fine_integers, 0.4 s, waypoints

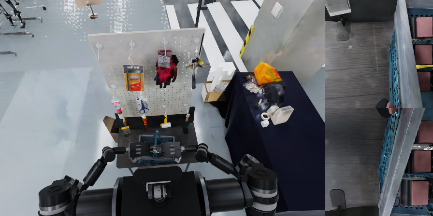R 389 -110 167, -44 34 -83, 84 49 -24, 10, tips -34 92 154, -21 112 141, -27 131 116, -29 145 87. L 424 156 169, -41 -24 -88, -80 56 22, 29, tips -33 -97 152, -26 -131 148, -29 -153 125, -30 -170 97. Camera -95 -6 1571, 56 -4 -83, -8 -100 -1
38927,-11002,16695,-13493,-21725,-771,1018,-3411,9182,15363,-2079,11238,14139,-2665,13118,11632,-2869,14506,8728,42387,15561,16915,12755,-23183,130,2872,-3322,-9682,15205,-2591,-13057,14768,-2941,-15296,12499,-2954,-16957,9714

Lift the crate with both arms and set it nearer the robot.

39607,-10019,16700,-12092,-22566,-275,866,-3439,9146,15384,-2083,11236,14138,-2647,13133,11644,-2871,14465,8695,39521,16755,16785,14115,-22384,530,2763,-3271,-9678,15254,-2631,-13128,14833,-2885,-15295,12490,-2963,-17031,9770
